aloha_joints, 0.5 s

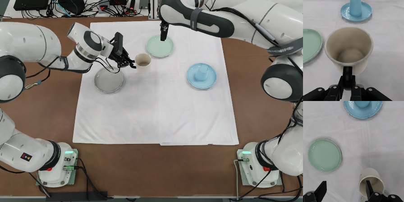R joints 35 30 8 -72 -3 108 140, 555 -35 313, 6 8 -99, -99 12 -5, 75. L joints -25 17 -6 -124 -66 144 113, 497 144 147, 0 -65 -76, -100 -2 1, 17. Camera -93 11 1018, 38 2 -93, 0 -100 -2
[-0.434, 0.297, -0.102, -2.169, -1.157, 2.512, 1.981, 0.19, 0.606, 0.527, 0.146, -1.251, -0.056, 1.888, 2.449, 0.85]

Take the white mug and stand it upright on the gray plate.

[-0.228, 0.129, 0.036, -2.423, -1.135, 2.340, 2.279, 0.00, 0.590, 0.501, 0.161, -1.240, -0.027, 1.825, 2.409, 1.00]
